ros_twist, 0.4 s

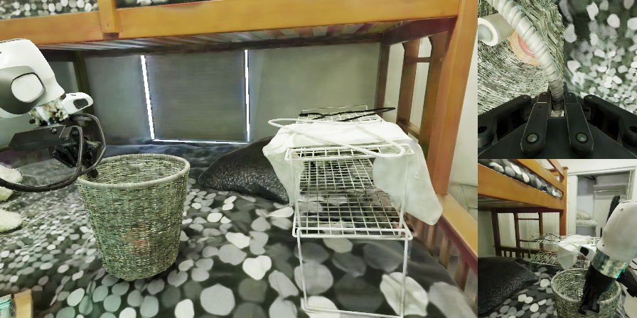R 356 -291 291, 15 -30 -94, 63 76 -14, 13. Camera -492 -237 551, 81 -50 -30, -53 -85 -5

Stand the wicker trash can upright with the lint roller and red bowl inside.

twist: {linear: {x: 0.000, y: -0.001, z: -0.023}, angular: {x: 0.00, y: 0.01, z: 0.00}}
gripper: {position: 0.000}
